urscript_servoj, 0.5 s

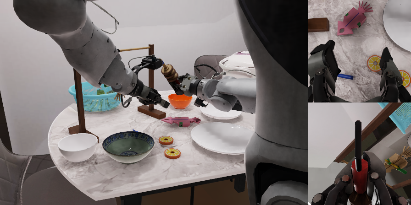R joints -96 -98 81 -96 37 -9 3, 490 -128 165, 100 5 -1, -4 74 -67, 7. L joints 7 -54 22 -81 35 -32 8, 411 8 132, 1 -83 -56, -100 -1 -1, 68. Camera -193 560 407, 71 -63 -32, -66 -75 0
servoj([-1.6745, -1.7177, 1.4212, -1.6830, 0.6479, -0.1522, 0.0447]) # right
rq_move(239) # right
servoj([0.1195, -0.9508, 0.3780, -1.4110, 0.6128, -0.5517, 0.1368]) # left
rq_move(111) # left

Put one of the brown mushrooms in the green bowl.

rq_move(255) # right
servoj([0.1094, -0.9657, 0.2593, -1.3088, 0.5792, -0.6718, 0.3648]) # left
